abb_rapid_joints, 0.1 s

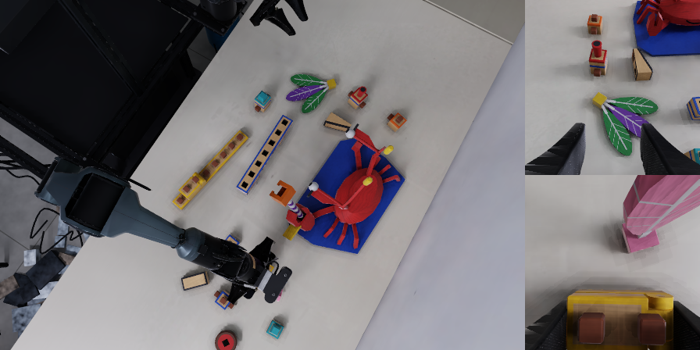R joints 12 126 -83 -2 34 11, 473 -233 29, 32 1 -95, 1 -100 -1, 63. L joints -6 38 -26 -5 31 5, 232 279 203, 77 -7 -63, -10 -99 -1, 41. Camera 453 -195 964, -12 18 -98, 84 55 0
T_ROB_R: MoveAbsJ [12.3,126.3,-82.7,-1.8,33.7,11.4], vmax, fine, tool0;
T_ROB_R: g_MoveTo 63.1;
T_ROB_L: MoveAbsJ [-5.7,37.9,-25.7,-4.8,30.6,5.3], vmax, fine, tool0;
T_ROB_L: g_MoveTo 41.0;

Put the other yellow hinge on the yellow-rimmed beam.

T_ROB_R: MoveAbsJ [15.3,119.5,-78.1,-1.8,33.8,11.5], vmax, fine, tool0;
T_ROB_R: g_MoveTo 22.2;
T_ROB_L: g_MoveTo 42.1;
